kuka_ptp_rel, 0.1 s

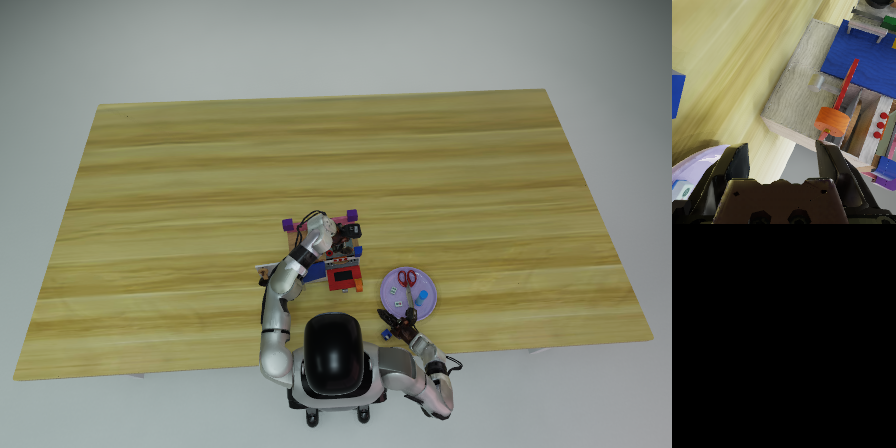R joints 25 -38 4 2 82 30 34, 194 -159 83, 73 61 -32, 3 44 90, 47. L joints -94 13 -61 50 -20 47 -73, 359 -54 260, 6 -48 -87, 99 11 1, 38. Camera -110 -7 1299, 46 -1 -89, -4 -100 -1

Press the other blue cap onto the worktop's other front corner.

R: PTP_REL {A1 2.44, A2 -2.37, A3 -0.26, A4 -3.22, A5 -4.38, A6 -2.05, A7 -1.18}
R: GRIP(48.3)
L: PTP_REL {A1 -0.13, A2 0.29, A3 0.02, A4 -0.17, A5 0.02, A6 0.09, A7 -0.18}
L: GRIP(38.8)
